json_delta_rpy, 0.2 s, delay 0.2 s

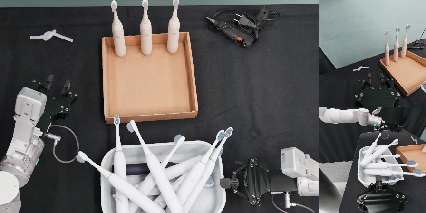R 367 -124 85, 4 95 -30, 100 -4 -1, 0. L 561 208 125, 93 -25 -26, -30 -94 -15, 27. Camera 171 7 978, 37 0 -93, -1 -100 0

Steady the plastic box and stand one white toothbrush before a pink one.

{"right": {"position": {"x": 0.2, "y": -0.5, "z": -2.3}}, "left": {"position": {"x": -32.1, "y": -33.9, "z": 9.5}, "rotation": {"roll": -7.5, "pitch": 10.4, "yaw": 1.2}}}
